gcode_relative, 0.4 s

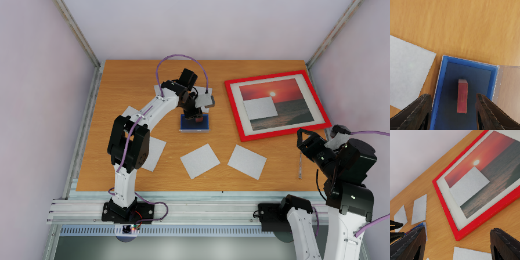R 226 -317 267, 86 7 -51, -26 -80 -55, 54. L 409 30 94, 13 -46 -88, -98 -21 -4, 37. Camera -34 54 891, 41 -1 -91, 1 -100 1

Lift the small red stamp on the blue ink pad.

T1 G91 G1 X-1.3 Y-2.0 Z0.3 A-0.2 B-0.8 C-0.3 S54.4
T2 G91 G1 X0.6 Y-0.5 Z-3.4 A-0.4 B0.5 C-0.2 S36.3
